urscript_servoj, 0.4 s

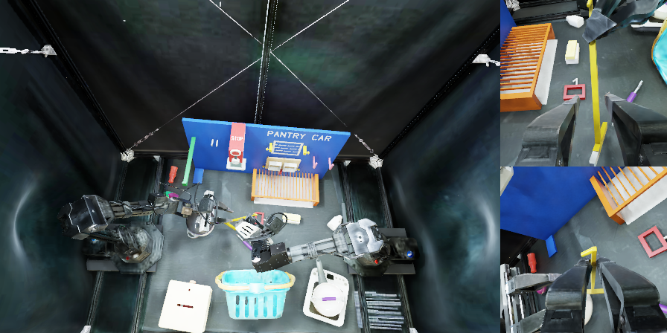R joints 11 27 -10 122 -86 -24, 87 18 188, 85 8 -52, -32 -71 -63, 4. L joints 32 -10 59 57 -39 -33, 98 96 155, -5 -93 -35, -100 7 -5, 25. Camera -231 66 1244, 45 -4 -89, 1 -100 5
servoj([0.1934, 0.4690, -0.1678, 2.1243, -1.5096, -0.4120]) # right
rq_move(239) # right
servoj([0.5519, -0.1832, 1.0274, 0.9992, -0.6759, -0.5789]) # left
rq_move(149) # left

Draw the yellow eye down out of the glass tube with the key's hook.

servoj([0.1971, 0.4913, -0.1874, 2.0330, -1.5298, -0.6937]) # right
rq_move(255) # right
servoj([0.5478, -0.1851, 1.0095, 1.0164, -0.6604, -0.5937]) # left
rq_move(147) # left
